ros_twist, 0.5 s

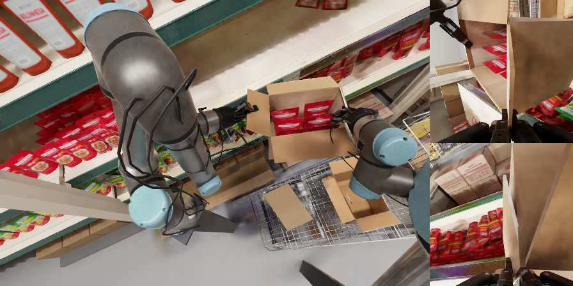R 587 -65 73, 70 30 -65, -42 91 -4, 6. L 453 225 125, 75 -46 -47, -26 45 -85, 5. Camera 79 26 771, 27 37 -89, 45 -86 -23

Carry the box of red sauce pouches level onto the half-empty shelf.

right_twist: {linear: {x: 0.033, y: 0.011, z: 0.039}, angular: {x: 0.00, y: 0.00, z: 0.08}}
right_gripper: {position: 0.000}
left_twist: {linear: {x: 0.008, y: 0.001, z: 0.035}, angular: {x: -0.07, y: -0.03, z: 0.10}}
left_gripper: {position: 0.000}
